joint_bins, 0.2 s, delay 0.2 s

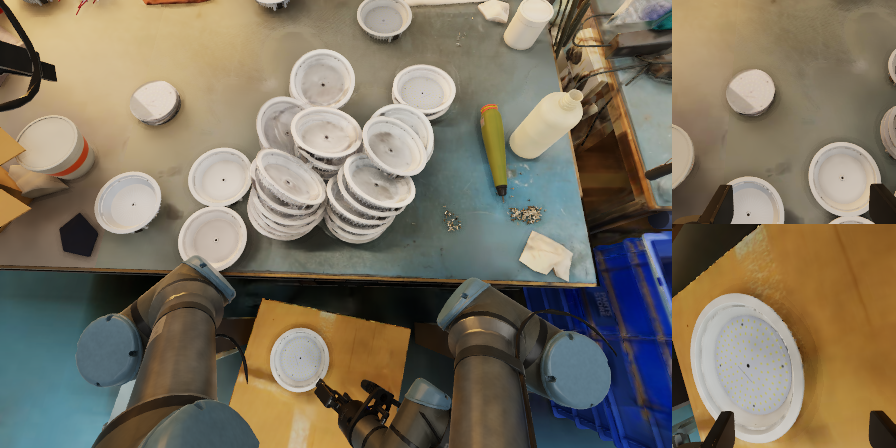R joints 58 -133 -149 14 57 178, -117 17 -128, 28 46 -85, -45 -72 -53, 87. L joints -46 -54 -109 -85 72 41, 379 448 422, 48 0 -87, -1 -100 -1, 88. Camera 75 -5 761, 28 3 -96, 4 -100 -2

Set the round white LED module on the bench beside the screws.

125 120 131 135 128 126 91 128 128 128 128 128 128 255
